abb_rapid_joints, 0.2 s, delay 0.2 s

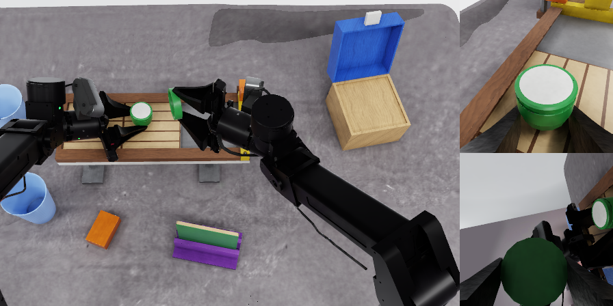R joints 31 101 65 32 -30 99, 413 24 243, 51 86 -8, -20 3 -98, 55. L joints -5 115 77 -9 53 41, 458 118 113, 31 -84 -43, -94 -35 0, 39. Camera -13 -14 928, 43 -6 -90, -6 -100 4
T_ROB_R: MoveAbsJ [30.9,100.6,65.4,31.5,-29.8,98.7], vmax, fine, tool0;
T_ROB_R: g_MoveTo 54.8;
T_ROB_L: MoveAbsJ [-5.0,115.4,76.7,-8.8,52.6,40.9], vmax, fine, tool0;
T_ROB_L: g_MoveTo 38.8;

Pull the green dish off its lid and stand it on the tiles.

T_ROB_R: MoveAbsJ [29.4,104.4,60.5,52.7,-34.7,129.7], vmax, fine, tool0;
T_ROB_R: g_MoveTo 42.2;
T_ROB_L: g_MoveTo 27.8;
